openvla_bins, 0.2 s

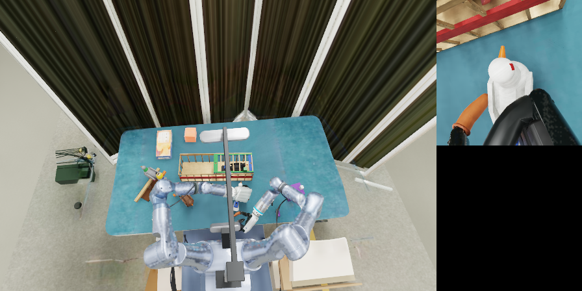R 84 400 1256, -58 1 81, -10 99 -9, 30, tips -37 93 116, -59 118 140, -43 77 79, -57 76 66, -73 78 57. L 117 274 1338, -19 28 94, 94 33 9, 53, tips 16 87 127, 34 137 143, 30 84 80, 44 81 69, 59 84 56. Camera 1354, -2 -51 -86

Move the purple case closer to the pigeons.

128 128 128 128 128 128 89 128 128 128 128 128 128 128 128 128 128 128 128 128 128 128 128 127 128 128 128 128 16 128 128 128 128 128 128 128 128 128 128 128 128 128 128 128
